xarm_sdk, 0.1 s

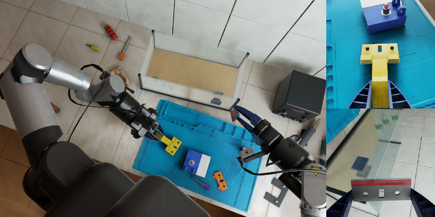R 463 -33 176, 17 92 -35, -4 36 93, 76. L 258 136 24, 6 -79 -61, -100 -8 0, 21. Camera 127 12 1055, 21 17 -96, 64 -77 0
right.set_servo_cartesian([463.2, -33.1, 176.4, 110.7, 5.6, 171.6])
right.set_gripper_position(631)
left.set_servo_cartesian([257.9, 135.7, 23.9, 179.6, -52.1, -84.9])
left.set_gripper_position(171)

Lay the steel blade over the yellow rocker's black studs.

right.set_servo_cartesian([462.9, -33.1, 176.1, 110.6, 5.6, 171.6])
right.set_gripper_position(289)
left.set_servo_cartesian([258.0, 135.6, 20.0, 179.6, -52.1, -84.8])
left.set_gripper_position(0)
